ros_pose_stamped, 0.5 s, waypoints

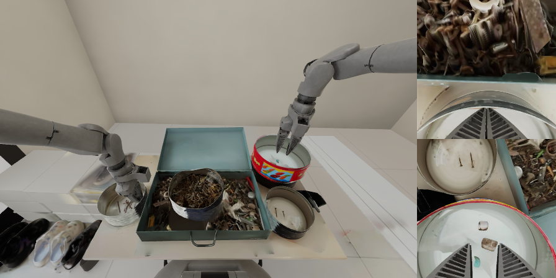R 564 -314 229, 3 2 -100, 34 94 3, 33. L 439 332 30, 0 -9 -100, -100 -4 0, 0. Base. Camera 45 24 682, 80 0 -60, 0 -100 0
right_pose: {position: {x: 0.5639, y: -0.3140, z: 0.2292}, orientation: {x: 0.173, y: 0.985, z: 0.013, w: 0.013}}
right_gripper: {position: 0.0325}
left_pose: {position: {x: 0.4388, y: 0.3321, z: 0.0301}, orientation: {x: 0.721, y: -0.692, z: 0.030, w: 0.031}}
left_gripper: {position: 0.0000}
base: {forward: 0.0000, left: 0.0000, turn_left: 0.000}

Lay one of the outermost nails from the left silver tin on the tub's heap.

right_pose: {position: {x: 0.5640, y: -0.3139, z: 0.2290}, orientation: {x: 0.173, y: 0.985, z: 0.014, w: 0.013}}
right_gripper: {position: 0.0335}
left_pose: {position: {x: 0.4416, y: 0.3324, z: 0.0302}, orientation: {x: 0.718, y: -0.695, z: 0.021, w: 0.028}}
left_gripper: {position: 0.0400}
